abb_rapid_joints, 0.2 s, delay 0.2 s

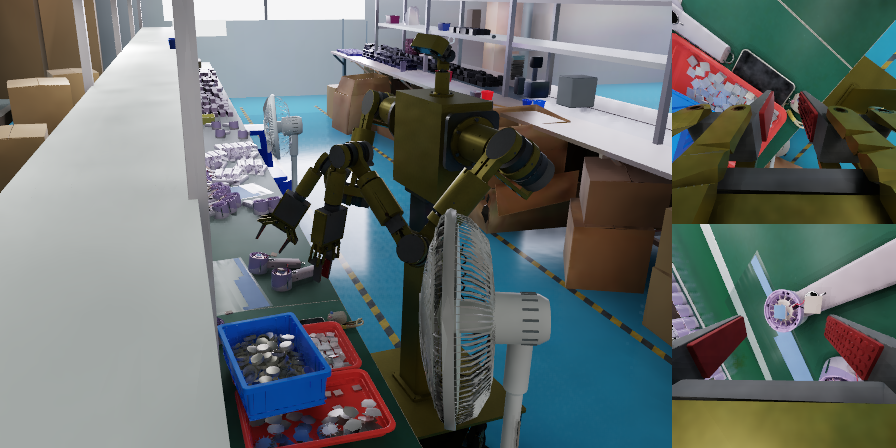R joints -73 101 -152 103 -25 -119 -12, 486 -242 103, 46 -26 -85, -75 40 -53, 81. L joints -127 -96 142 -107 -30 122 -8, 437 162 160, 11 -12 -99, -87 -50 -3, 27. Camera 949 1676 891, -32 -88 -34, -94 34 0
T_ROB_R: MoveAbsJ [-72.7,100.8,-152.4,102.9,-24.9,-119.2,-12.0], vmax, fine, tool0;
T_ROB_R: g_MoveTo 81.1;
T_ROB_L: MoveAbsJ [-127.2,-96.1,141.8,-106.6,-29.7,121.5,-8.2], vmax, fine, tool0;
T_ROB_L: g_MoveTo 27.2;

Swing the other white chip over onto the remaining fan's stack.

T_ROB_R: MoveAbsJ [-77.5,101.0,-152.3,103.9,-32.3,-118.7,-11.2], vmax, fine, tool0;
T_ROB_R: g_MoveTo 83.0;
T_ROB_L: g_MoveTo 27.4;
